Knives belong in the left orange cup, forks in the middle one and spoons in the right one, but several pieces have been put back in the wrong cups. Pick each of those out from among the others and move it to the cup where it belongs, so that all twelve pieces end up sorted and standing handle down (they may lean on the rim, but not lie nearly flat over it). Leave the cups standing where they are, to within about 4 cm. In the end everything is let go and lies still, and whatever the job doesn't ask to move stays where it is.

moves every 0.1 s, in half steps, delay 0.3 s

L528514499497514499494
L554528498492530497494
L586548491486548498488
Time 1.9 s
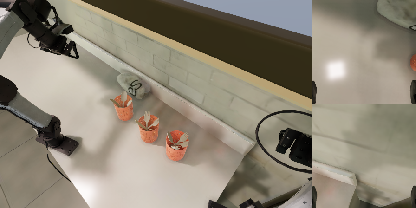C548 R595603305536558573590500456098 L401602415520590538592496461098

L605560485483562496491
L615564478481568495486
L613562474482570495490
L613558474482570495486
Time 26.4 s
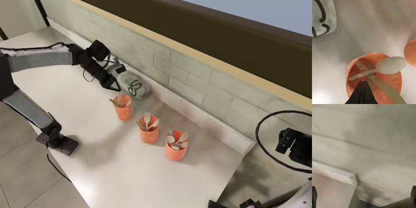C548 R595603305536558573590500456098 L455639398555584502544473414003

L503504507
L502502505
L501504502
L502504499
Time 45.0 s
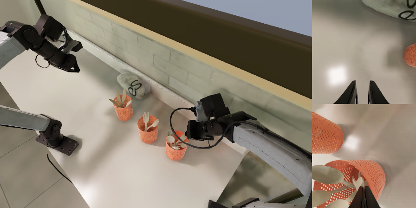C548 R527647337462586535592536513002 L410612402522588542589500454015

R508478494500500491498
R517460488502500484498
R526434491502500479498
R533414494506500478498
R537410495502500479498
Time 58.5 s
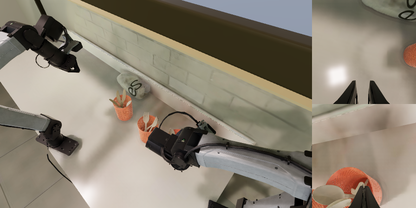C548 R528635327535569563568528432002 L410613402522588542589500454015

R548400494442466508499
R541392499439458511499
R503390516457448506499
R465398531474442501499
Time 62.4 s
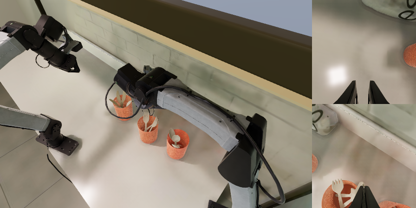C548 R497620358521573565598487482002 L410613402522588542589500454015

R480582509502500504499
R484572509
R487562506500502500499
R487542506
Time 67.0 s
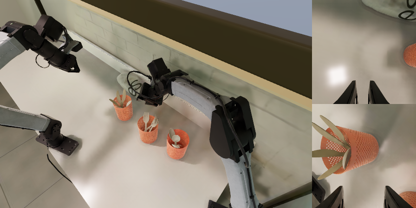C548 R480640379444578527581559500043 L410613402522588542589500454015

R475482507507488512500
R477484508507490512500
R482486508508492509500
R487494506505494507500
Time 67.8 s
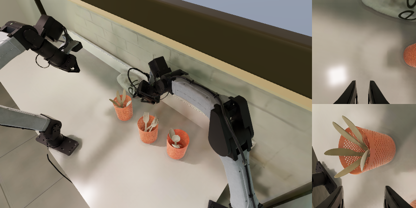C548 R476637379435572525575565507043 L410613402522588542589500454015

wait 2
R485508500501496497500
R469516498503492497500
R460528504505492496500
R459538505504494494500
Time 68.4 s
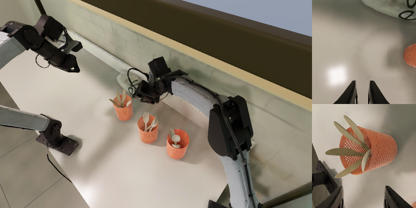C548 R476637379435572525575566508043 L410613402522588542589500454015

R463538510504498494500
R468532516
R473524514
R477518512
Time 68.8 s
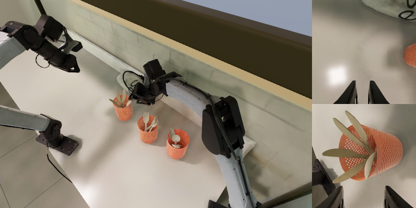C548 R469643380435572523576564512043 L410613402522588542589500454015

R487508510503502501500
R496500511501502502500
R501496508
R501494506
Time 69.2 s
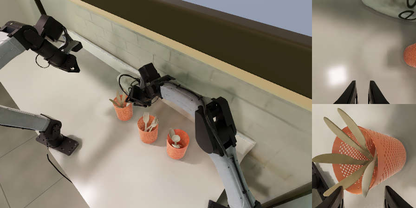C548 R466647381435573523576564513043 L410613402522588542589500454015

hold
hold
hold
R499498503498502501460
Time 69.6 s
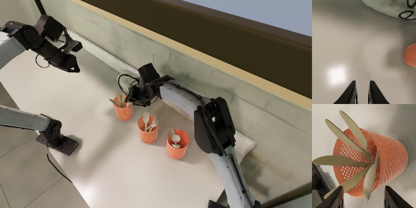C548 R466646382435572524576564513043 L410613402522588542589500454015

R501500502498502501460
R500502500498502501478
R502504499
R502506499
R502504499
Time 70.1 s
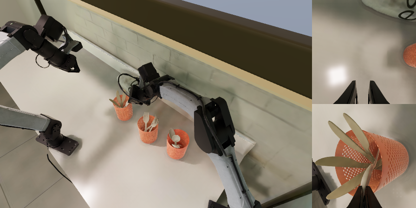C548 R466646382435572524576564513004 L410613402522588542589500454015

R501504497
R501504497
R502504499
R502504499
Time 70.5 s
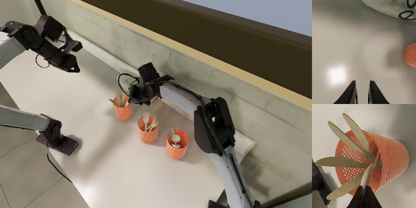C548 R466646382435572524575564513004 L410613402522588542589500454015

R501504497
R501504497
R501504497
R503502497
R503502497
R503502497
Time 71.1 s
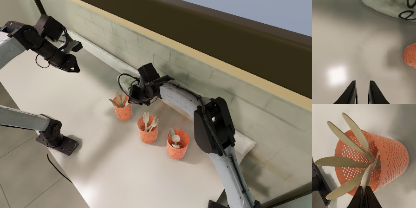C548 R465646382434571524575565513004 L410613402522588542589500454015

R503502497
R503502497
R504502498
R511486484493502488496
R519470470488504477496
R525446463491506474496
R524428465497506477496
R520416465508506488496
R521392469518506496496
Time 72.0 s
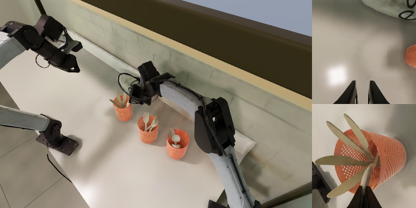C548 R468642381440576523579560509004 L410613402522588542589500454015

R532366460522508501496
R542342451526508504496
R553332442526510508496
R560336437523510512496
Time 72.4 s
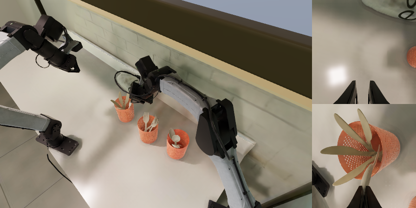C548 R471635375446581524584554507004 L410613402522588542589500454015

R583364424513508514496
R602388414504506514496
R625418406489502509496
R635430405482498508496
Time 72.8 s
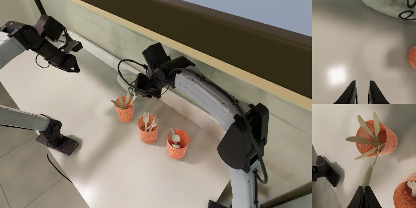C548 R480613364444576533582556509004 L410613402522588542589500454015

R636442403476494506496
R635458395471488504496
R631466390471490504496
R628472389474492505496
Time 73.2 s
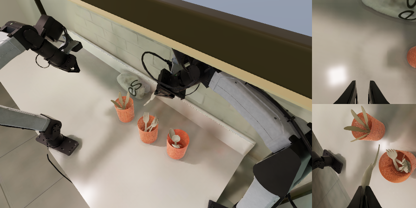C548 R503603352444577531581559500004 L410613402522588542589500454015

R623488387483498501496
R619506384489502496496
R593522398495502493496
R569526419501502493496
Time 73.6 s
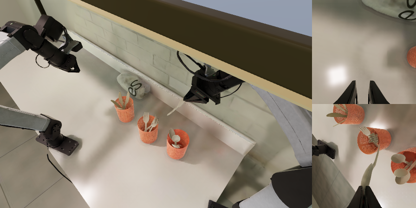C548 R527600340444580521580559488004 L410613402522588542589500454015

R534514454505498496496
R512502477508494499496
R500488496509494500496
R499488498509496500496
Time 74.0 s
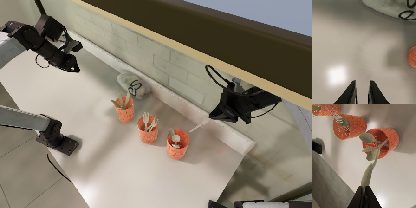C548 R541606326449584520582554480004 L410613402522588542589500454015

R499486498509496500497
R499486498509496500496
R497486499507498501496
R498488501505498502496
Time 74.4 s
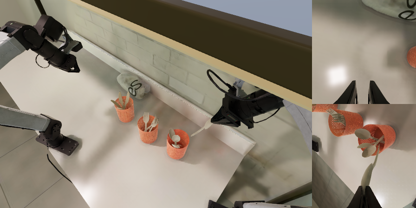C548 R541606325449584519582554482004 L410613402522588542589500454015

R498490501
R497492503
R497492503
R499494503
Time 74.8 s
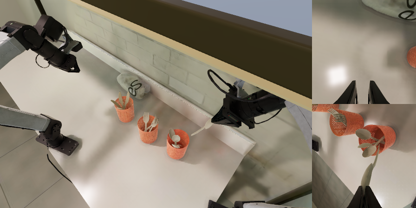C548 R541606325449583521582554484004 L410613402522588542589500454015

R499496503
hold
hold
hold
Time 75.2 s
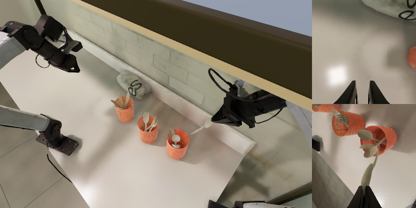C548 R541605325448583522582555485004 L410613402522588542589500454015

hold
R488512516504498505497
R474520531511496510497
R469552538510496509497
R469574538507498506497
R467582534506502504497
R468582536508504503497
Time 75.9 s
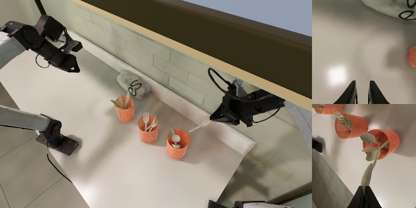C548 R539608328446581523581558488004 L410613402522588542589500454015

R465584535508504503497
R468586536505506502497
R471582534504506500497
R474580531504506498497
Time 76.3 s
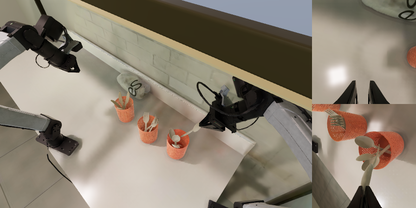C548 R534622330444580520580559488004 L410613402522588542589500454015

R481570526501506497497
R484564518498506496497
R498540510498506496497
R506526499496506495497
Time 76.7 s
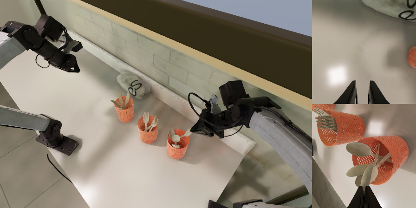C548 R529634333443579520579560489004 L410613402522588542589500454015

R509516496496506495497
R508516494496506495497
R507516495496506495517
R507516495496506495517
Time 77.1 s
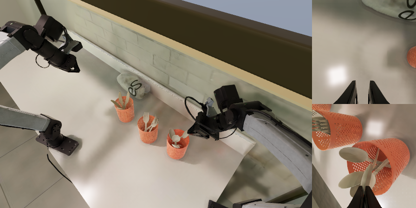C548 R528637334443579521579560488004 L410613402522588542589500454015

R507516495496506495513
R507516495496506495500
R507512495
R504506498
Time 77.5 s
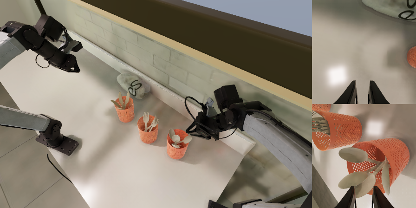C548 R528638334443580521579560487019 L410613402522588542589500454015

hold
hold
hold
hold
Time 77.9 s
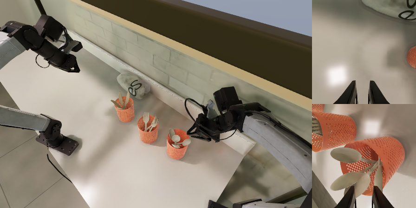C548 R529639333445581520580558484019 L410613402522588542589500454015

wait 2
R504482489499498503500
R509464481497496503500
R526444475497496499500
R540430476499496494500
R565430478506496480518
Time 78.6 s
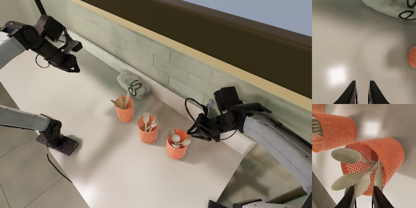C548 R530638332445581520580558484019 L410613402522588542589500454015

R585444474511494467518
R611458475514492448535
R629464480518490437526
R632464481520490432537
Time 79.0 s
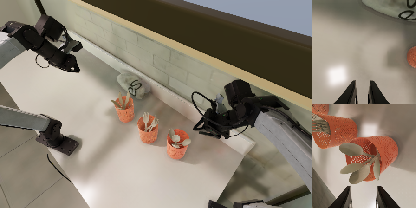C548 R538628331451583525583553486036 L410613402522588542589500454015

R630464478521490429524
R601470471520492441525
R577472471518494453513
R546484480513496470507
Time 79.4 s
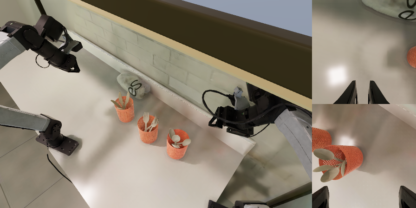C548 R556622329476591535596528491085 L410613402522588542589500454015

R527496488504496483500
R515508495496498491500
R511510500495498493500
R506510499494498496500
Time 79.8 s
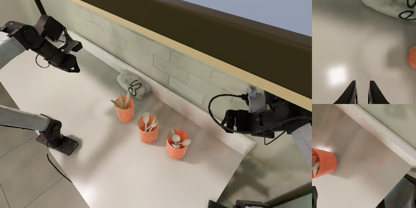C548 R564618325491589545599512495097 L410613402522588542589500454015

R506510499495498498500
R504508500
R504504498
hold
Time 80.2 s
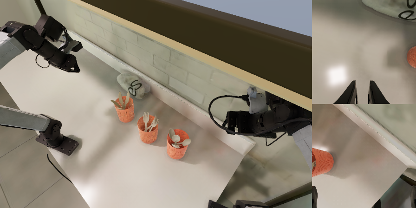C548 R565619326493590544599510496097 L410613402522588542589500454015

hold
hold
hold
hold
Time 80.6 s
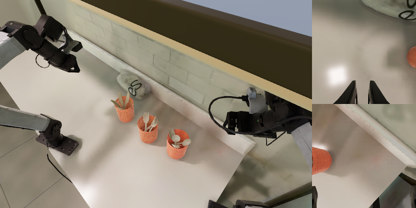C548 R565619325493590542599509496097 L410613402522588542589500454015

hold
hold
hold
hold
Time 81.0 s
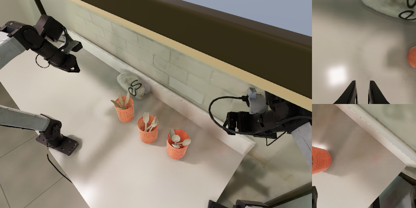C548 R565619325493590542599509496097 L410613402522588542589500454015

hold
hold
hold
hold
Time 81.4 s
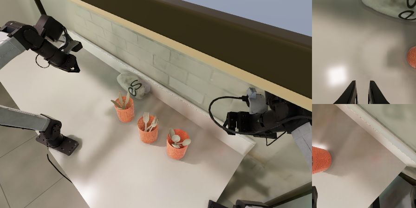C548 R565619325493590542599509496097 L410613402522588542589500454015

hold
hold
hold
hold
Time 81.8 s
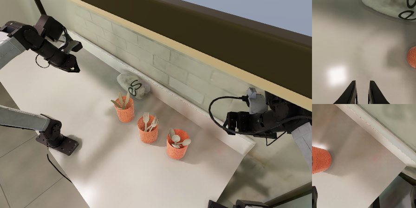C548 R565619325493590542599509496097 L410613402522588542589500454015

done
